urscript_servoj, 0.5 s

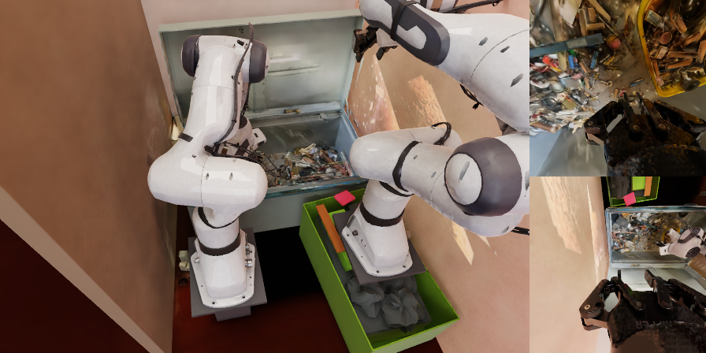R joints -3 -64 -1 -155 -1 110 -6, 308 -249 662, 34 -1 -94, 0 100 -1, 56. L joints -17 55 5 -129 19 202 -9, 493 82 85, 26 -11 -96, 45 89 2, 23. Camera -468 189 1138, 64 -12 -76, -19 -98 -1
servoj([-0.0539, -1.1243, -0.0228, -2.7014, -0.0097, 1.9269, -0.0984]) # right
rq_move(92) # right
servoj([-0.2982, 0.9634, 0.0868, -2.2546, 0.3339, 3.5302, -0.1528]) # left
rq_move(188) # left

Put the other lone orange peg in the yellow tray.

servoj([-0.3535, 1.0487, 0.0931, -2.1734, 0.3374, 3.5657, -0.1226]) # left
rq_move(189) # left
